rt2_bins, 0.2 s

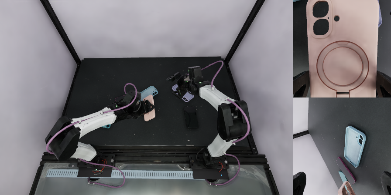R 406 -119 144, 44 67 -60, -47 -40 -79, 93. L 261 24 115, 37 -60 -71, 8 -74 67, 76. Camera -156 -1 940, 52 3 -86, 1 -100 -3

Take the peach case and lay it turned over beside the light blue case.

0 129 145 135 146 124 139 0 128 139 137 105 130 135 64
